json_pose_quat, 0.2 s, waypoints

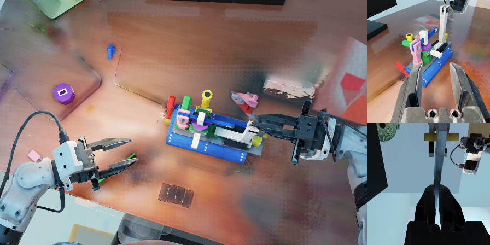R 302 -74 202, 1 99 -17, -100 1 0, 6. L 201 134 157, 56 -81 -14, -82 -57 4, 32. Camera 97 3 961, 22 6 -97, 26 -96 0
{"right": {"position": [0.302, -0.074, 0.202], "rotation": [0.458, -0.538, 0.542, 0.454], "gripper": 0.006}, "left": {"position": [0.201, 0.134, 0.157], "rotation": [0.317, 0.677, -0.337, 0.572], "gripper": 0.032}}

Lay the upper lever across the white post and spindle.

{"right": {"position": [0.302, -0.076, 0.207], "rotation": [0.458, -0.534, 0.540, 0.463], "gripper": 0.000}, "left": {"position": [0.197, 0.131, 0.155], "rotation": [0.325, 0.679, -0.340, 0.564], "gripper": 0.033}}
